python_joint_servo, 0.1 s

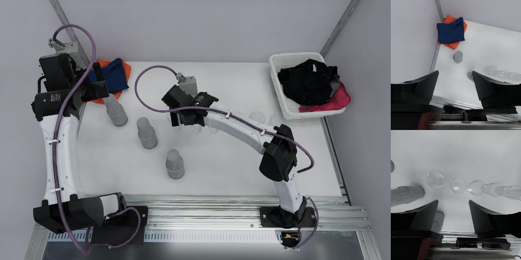R joints 55 120 114 -57 31 38, 331 51 180, 64 2 -77, 13 -99 8, 89. L joints 12 72 88 -52 0 0, 327 379 334, 79 17 -59, 21 -98 0, 89. Camera -150 36 951, 48 0 -88, 1 -100 0
right.servo_j([0.959, 2.096, 1.988, -0.988, 0.549, 0.663])
right.gripper.move(0.089)
left.servo_j([0.214, 1.253, 1.543, -0.910, -0.007, -0.001])
left.gripper.move(0.089)

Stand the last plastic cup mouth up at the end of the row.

right.servo_j([0.892, 1.839, 1.746, -0.927, 0.579, 0.670])
right.gripper.move(0.090)
